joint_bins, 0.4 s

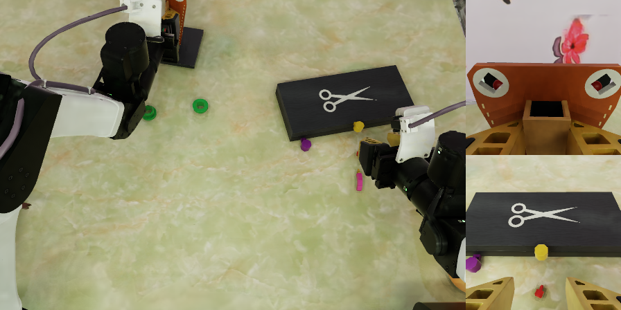R joints 0 64 16 17 -10 -6, 316 -278 89, 84 17 -52, 19 -98 0, 38. L joints -24 126 68 53 -12 -2, 560 106 128, 98 -19 -10, -19 -98 1, 26. Camera 2 3 707, 42 -4 -91, -2 -100 4

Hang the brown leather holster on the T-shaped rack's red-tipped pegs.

128 128 128 128 128 128 106 128 130 128 130 128 128 0
